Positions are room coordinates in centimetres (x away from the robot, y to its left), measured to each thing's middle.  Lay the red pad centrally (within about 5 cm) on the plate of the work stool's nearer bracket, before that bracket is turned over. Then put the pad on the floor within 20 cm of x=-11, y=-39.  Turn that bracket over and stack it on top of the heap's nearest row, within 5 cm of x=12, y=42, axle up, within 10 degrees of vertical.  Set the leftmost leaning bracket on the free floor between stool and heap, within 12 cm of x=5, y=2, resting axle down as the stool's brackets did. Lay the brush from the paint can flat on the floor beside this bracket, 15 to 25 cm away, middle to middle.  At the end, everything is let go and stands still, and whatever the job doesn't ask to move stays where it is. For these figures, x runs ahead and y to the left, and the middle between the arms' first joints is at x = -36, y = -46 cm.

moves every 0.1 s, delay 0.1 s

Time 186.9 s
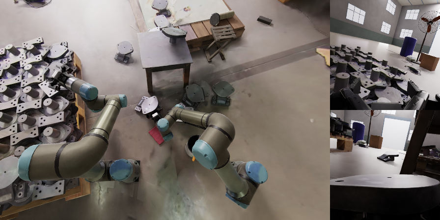C565 R466765384453516587585482549051 L337664384413511548546480587088

R500494500
R500494500
R499493501
R499492501
R499491501
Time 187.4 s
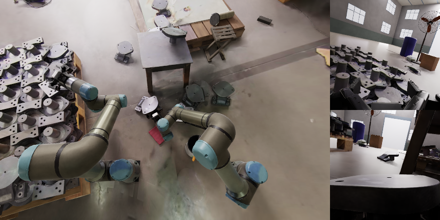C565 R467764384453516587585481549051 L337664384413511548546480587088

R499490501
R499489501
R499488501
R499487501
R499487501
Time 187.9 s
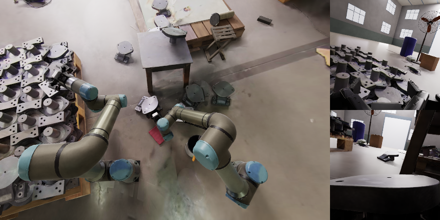C565 R467763384453517587585481549051 L337664384413511548546480587088

R499489501
R498491501
R498493502
R498493502
R499493502
R499493502
R499493502
R499493502
R499493502
R499493502
R499493502
R499493502
R499493502
R497493501
R496493501
R492493500500500502490
